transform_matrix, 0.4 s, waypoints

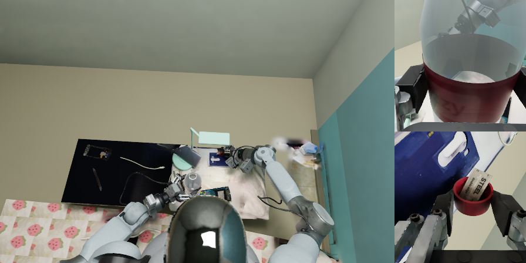R 571 -80 30, 34 63 -70, 40 58 72, 37. L 358 38 196, 57 -80 -17, -81 -58 0, 73. Camera 31 14 1390, 43 3 -90, 6 -100 0
right matrix: -0.853 0.396 0.340 0.571 0.519 0.576 0.632 -0.080 0.054 0.715 -0.697 0.030; gripper: 0.037
left matrix: 0.099 -0.813 0.573 0.358 -0.143 -0.582 -0.801 0.038 0.985 -0.002 -0.174 0.196; gripper: 0.073

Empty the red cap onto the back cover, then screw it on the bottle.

right matrix: -0.941 0.134 0.310 0.568 0.302 0.743 0.597 -0.075 -0.150 0.655 -0.740 0.031; gripper: 0.000
left matrix: 0.100 -0.814 0.572 0.358 -0.142 -0.581 -0.801 0.038 0.985 -0.002 -0.174 0.196; gripper: 0.032
